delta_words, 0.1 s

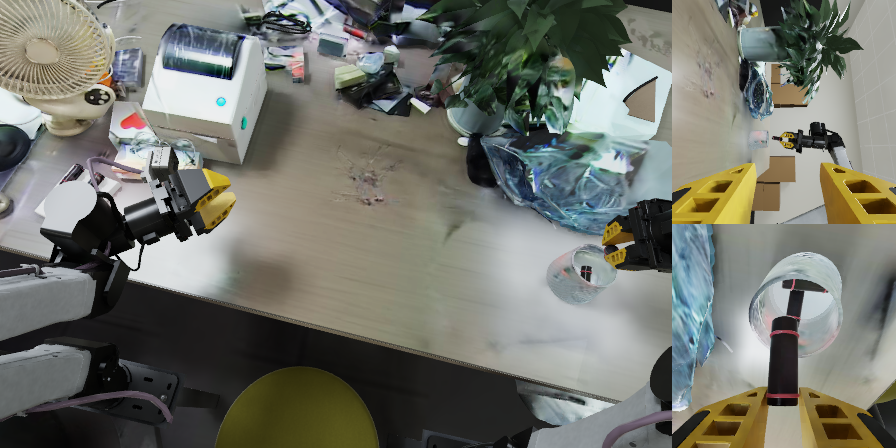R 470 548 231, -15 98 12, -5 11 -99, 17. L -130 522 296, 89 1 46, 0 -100 1, 38. Camera 698, 6 90 43, 100 -7 0

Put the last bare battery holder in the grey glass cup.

R left 4 down 21 near 4 tipnear 3 tipleft 2 close 14 L right 0 open 1
